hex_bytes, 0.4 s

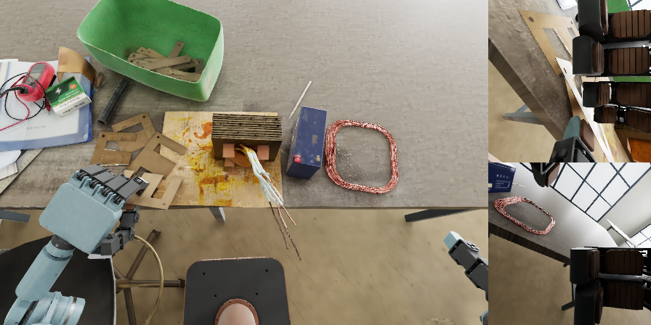R 402 385 13, -4 60 80, -100 0 -4, 145, tips -79 -43 124, -125 -204 91, -101 -217 86, -14 -82 62, 5 -92 53. L -223 516 126, 11 90 41, 22 -43 88, 5, tips -70 83 99, -69 107 104, -38 90 79, -12 83 61, 8 92 53. Camera 562, 2 93 37, 100 -2 0

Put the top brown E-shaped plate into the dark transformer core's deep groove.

8008008008008008000088008008008008008008008008008008008008008008007FB880731800800800FFF81580D7EA80B7E27ED80A7D27BA800800800800800800
